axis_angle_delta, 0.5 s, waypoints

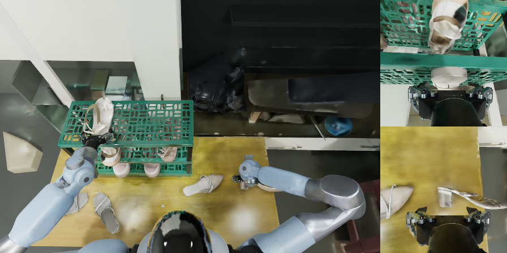R 379 -326 127, 11 -15 -98, -8 -99 15, 102. L 522 390 462, 88 10 -47, -11 99 0, 103. Camera 22 -17 1361, 49 0 -87, 1 -100 1

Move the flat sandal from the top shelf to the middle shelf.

right position: 0.0 0.0 0.0; rotation: -0.84 -0.28 0.47 0.1; gripper: 10.3
left position: 0.1 -0.1 -0.2; rotation: -0.67 -0.08 -0.74 0.1; gripper: 9.9
